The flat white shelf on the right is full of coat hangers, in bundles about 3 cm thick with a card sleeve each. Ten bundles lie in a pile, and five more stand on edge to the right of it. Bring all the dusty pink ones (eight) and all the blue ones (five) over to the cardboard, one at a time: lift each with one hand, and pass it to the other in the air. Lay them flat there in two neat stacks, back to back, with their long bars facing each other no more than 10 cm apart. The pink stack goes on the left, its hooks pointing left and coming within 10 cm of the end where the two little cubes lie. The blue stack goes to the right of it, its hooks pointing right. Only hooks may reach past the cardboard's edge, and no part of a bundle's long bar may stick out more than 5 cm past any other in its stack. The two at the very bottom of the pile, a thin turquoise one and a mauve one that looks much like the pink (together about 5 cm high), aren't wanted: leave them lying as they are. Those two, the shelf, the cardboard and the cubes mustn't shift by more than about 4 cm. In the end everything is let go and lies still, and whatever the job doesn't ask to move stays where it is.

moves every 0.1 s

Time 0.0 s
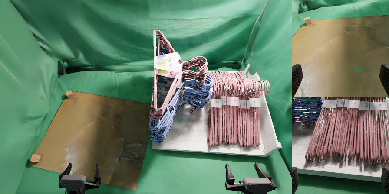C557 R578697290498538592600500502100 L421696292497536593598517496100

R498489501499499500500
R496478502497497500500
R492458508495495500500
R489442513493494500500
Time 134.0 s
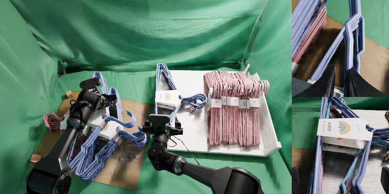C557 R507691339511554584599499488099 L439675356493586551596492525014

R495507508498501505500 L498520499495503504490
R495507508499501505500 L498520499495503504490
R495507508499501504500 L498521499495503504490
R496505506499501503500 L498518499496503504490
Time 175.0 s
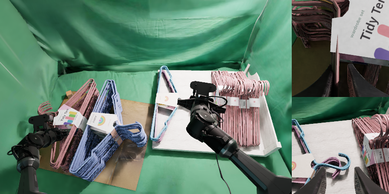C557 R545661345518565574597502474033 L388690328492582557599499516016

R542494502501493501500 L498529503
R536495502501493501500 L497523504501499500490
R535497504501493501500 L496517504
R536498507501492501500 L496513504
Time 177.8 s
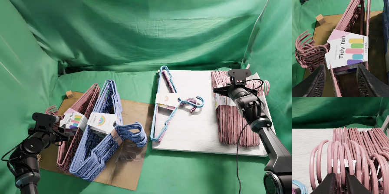C557 R580676369506566575599503489010 L397671327496570571596522484040

R499488502 L530483494503516506500
R498479502 L534480493503518507500
R494467501 L540476492504521509500
R491456500 L542475490505522509500
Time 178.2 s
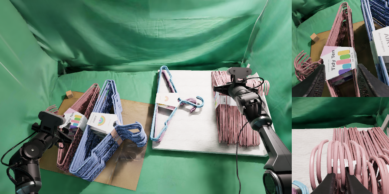C557 R580676369506568573599504488010 L406662325503565576590532469040

R489442497506497502491 L542476489506522509500
R486431496510494504491 L542476488506522509500
R479432490511491506491 L537479489505520508500
R473434484510489507491 L532483489504518507500
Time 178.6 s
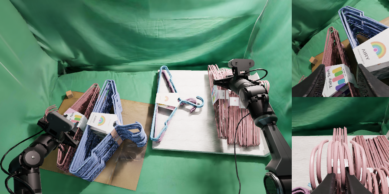C557 R576664370500567574599508492010 L418653322514558580577545454040

R470438480510488507491 L529486489503516506500
R479452484508492505491 L520493492501511504500
R476456481507491505491 L519493492501511504500
R471457477507489506491 L520492491501512505500
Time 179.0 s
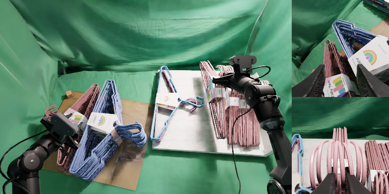C557 R570655366489564576599515501010 L425647320521555581568551448040

R465454472507486507491 L524489490503515506500
R471458477508490506491 L519493492501511504500
R471458475508490507491 L519493492501511504500
R469459473507489507491 L520492490502512505500
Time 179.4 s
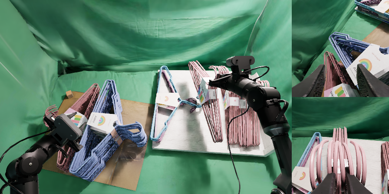C557 R561648360476561575597521514010 L431642318529551581558558442040

R465459468507486508491 L523490489503514506500
R472465473506489507491 L517494491502511505500
R472465471506489508491 L517494491502511505500
R471464469506488508491 L519493490502512505500
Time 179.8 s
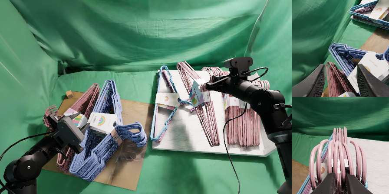C557 R553644355465559573594526524010 L436638316534549580549564440040

R467462464506486509491 L522490488503514506500
R473466470506489508491 L517494490501511505500
R472466468506489508491 L517494490501511505500
R471465466506487509491 L518494489502512505500
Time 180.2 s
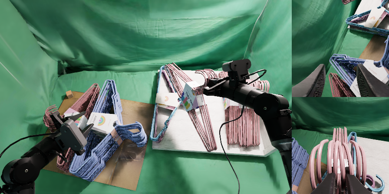C557 R545638347452554569588531536010 L442633313542546578537570439040

R468463461506485510491 L521492488503514507500
R465461457506484511491 L522491487504515507500
R464461455506483512491 L522490487504516507500
R466462456505484511491 L520492488504515507500
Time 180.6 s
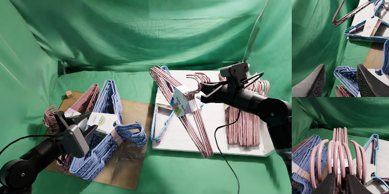C557 R536631338438548562578537550010 L448627310551543575523577440040

R467463456505483512491 L522492486504516507500
R467463455505483512491 L523492486504516507500
R469464456506483512491 L521493486503515507500
R469465455505483512491 L521494486504515507500
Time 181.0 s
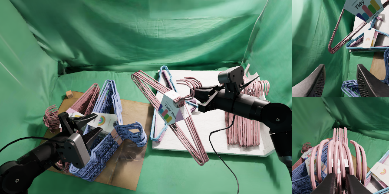C557 R527625329425540553566541563010 L454621305560539570510583445040

R469465453505482512491 L520495487504516508500
R471468455504483512491 L518498490503515508500
R471468453504482513491 L519497490503515508500
R473468454503482513491 L520497489503515507500
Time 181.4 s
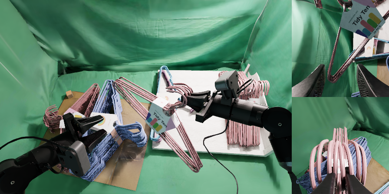C557 R518621321415532542552544573010 L460617301568538563496587452040

R476469456503483512491 L518498489502514507500
R483473464502487510491 L512503494501510506500
R486475466503489509491 L510505496500508506500
R487476468502490509491 L509505497500508505500
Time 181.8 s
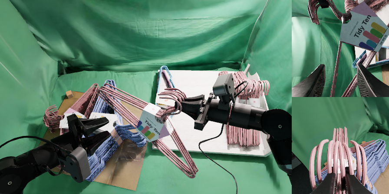C557 R513617315409526533542545579010 L464614298573537558488590457040

R488476468502490508491 L509504496500508505500
R489476469502490508491 L508505497500507505500
R491477471502491508491 L508506497499506504500
R492477472502491508491 L507506498499505504500
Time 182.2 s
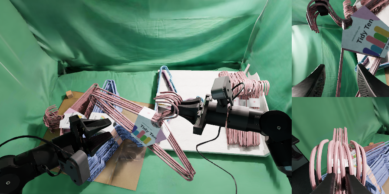C557 R510616311407523528536545582010 L465612296575537554484591461040

R492478473501492508491 L506506499498505504500
R492479473501492507491 L506507500499505504500
R493479473501492507491 L506508500499505505500
R495480475501493507491 L505508500498504504500
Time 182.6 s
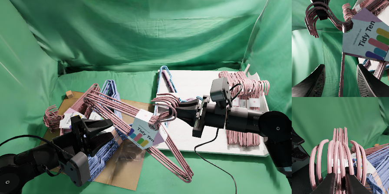C557 R508614309405521525532546583010 L467611295577537552482591463040

R496481477501494506491 L504508501497503503500
R497481479501494506491 L502509502497502503500
R498482480501495506491 L502510502497501503500
R498482480501495506491 L502509502497501503500
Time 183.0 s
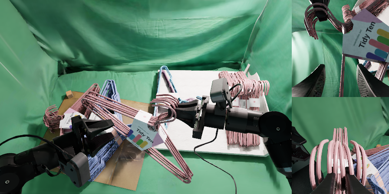C557 R508614308405520524531546584010 L467611295577537552481591464040

R498482481500495505491 L502509502497501503500
R498485483500496504491 L501509503497500503500
R499489488500497503491 L500506502
R500494494 L500504501
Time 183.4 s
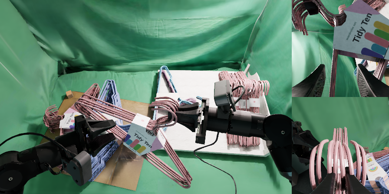C557 R507610304403516520525546585010 L468613296577540550478590462040

R500497499
hold
R500500502
R500501502
R500501502
R500501502
R500501502 L504501511501501500500
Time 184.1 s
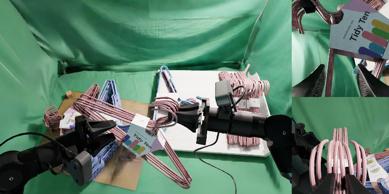C557 R507609303403515520525546585010 L468613296576541550478590461040

R500501502 L508502522502501501500
R500501502 L515503526503501502500
L519501526504500501500
L517499518505499500500
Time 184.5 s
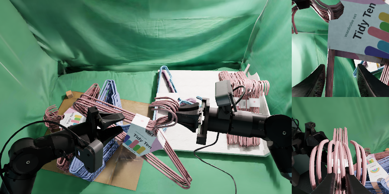C557 R507609303403515520525546585010 L473616303576543549474589462040

L514498512504499499500
L508498507
L504499504
L502500504
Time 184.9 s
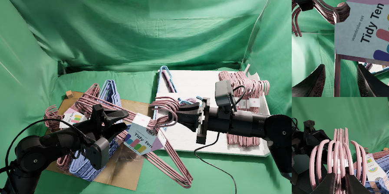C557 R507610304404516521526546585010 L475616304576541550474590465040

L502501504
L502501504
L502501503
L501501503
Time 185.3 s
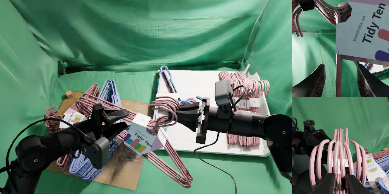C557 R507610304404516521526546585010 L475615304576540551475590465040

L501501502
L501501501499499500461
L501501501499499500461
L500500500500500500476
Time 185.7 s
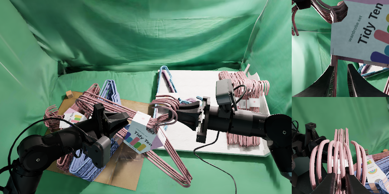C557 R507609304404515522526546585010 L475616305576541551475590464015

R499502497 L500498499500500500486
R499502497 L500498500500500500486
R499502497 L500498499500500500486
R499502498
R499502498
R499502498500499499538
R499502498500499499538
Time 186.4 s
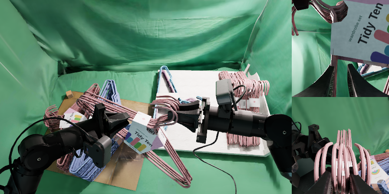C557 R507608303403513520524548584029 L476617306575543550474589463015

R500503499501500499527 L500498500
R502506503503501497507 L499496499
R502506503503501497500 L498494497
R502506503502501497500 L497494498
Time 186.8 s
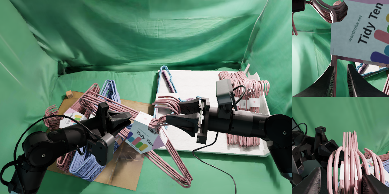C557 R506608303403513519523548585046 L477618306575544549473588462015

R502506503501501497500 L498494498
R510506501500501497500 L498493498502500498490
R518507500500501497500 L498492498502500497490
R530505497500505500500 L492494501501496496490
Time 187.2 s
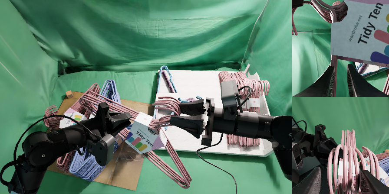C557 R510608302403514521525545585046 L476619306575545549472588462015

R537504496500510503500 L488496503498493495490
R529499495499512501486 L479500508494487492490
R519494495498512498486 L472503513492482490490
R513497501495512496493 L468505516491479488490
